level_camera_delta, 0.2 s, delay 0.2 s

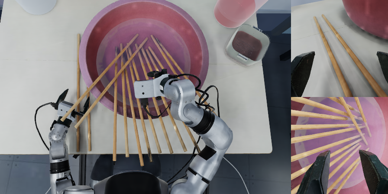R 57 625 188, -39 84 38, -13 -45 88, 38. L -213 803 177, 29 23 93, 94 10 -32, 82. Camera 859, 7 97 21, 100 -7 0

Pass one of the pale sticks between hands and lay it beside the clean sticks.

R406541495505448479487
